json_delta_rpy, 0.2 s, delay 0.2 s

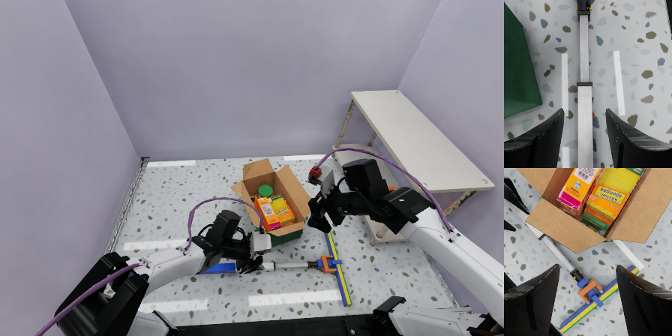R 259 -137 230, 46 55 -69, 74 -67 -4, 62. L 196 23 77, -2 -85 -52, -100 2 0, 47. Camera -89 68 812, 68 -4 -73, -6 -100 0

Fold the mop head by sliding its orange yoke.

{"right": {"position": {"x": -6.5, "y": -6.8, "z": -17.5}, "rotation": {"roll": 0.3, "pitch": -0.3, "yaw": 4.2}, "grip": 0.74}, "left": {"position": {"x": -1.0, "y": 1.5, "z": -0.9}, "rotation": {"roll": 0.1, "pitch": 0.2, "yaw": 0.0}}}
